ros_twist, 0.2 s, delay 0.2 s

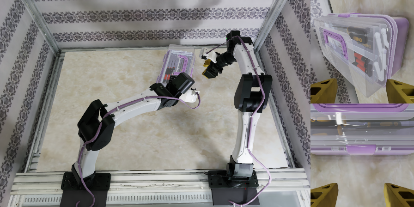R 495 -234 119, 16 59 -79, 96 -27 0, 49. L 371 -79 163, 73 -17 -67, -63 22 -74, 50. Camera -170 2 965, 49 1 -87, -1 -100 -2

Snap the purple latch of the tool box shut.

right_twist: {linear: {x: 0.000, y: 0.000, z: 0.000}, angular: {x: 0.00, y: 0.00, z: 0.00}}
right_gripper: {position: 0.050}
left_twist: {linear: {x: 0.001, y: 0.002, z: -0.006}, angular: {x: 0.03, y: 0.01, z: -0.02}}
left_gripper: {position: 0.050}
